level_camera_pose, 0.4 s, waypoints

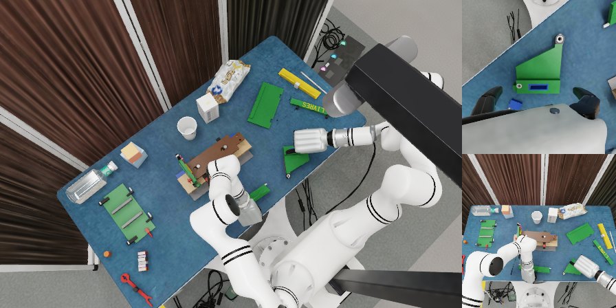R 258 1094 395, 0 100 0, -100 0 -8, 97, tips -7 44 130, -8 157 136, -15 88 81, -33 87 76, -52 92 73. L 38 1185 210, -15 85 51, 42 52 -75, 8, tips -7 82 134, -5 115 141, 6 89 89, 23 90 84, 42 97 82. Camera 1201, 0 94 33, 100 0 0
R564773349500600500400500492097t500500500i500500500m500500500r500500500l500500500 L509796303485585551542552425008t500500500i500500500m500500500r500500500l500500500

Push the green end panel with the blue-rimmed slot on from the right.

R564773349500600500400500492103t500501500i500499500 L509792303485585551542552425000
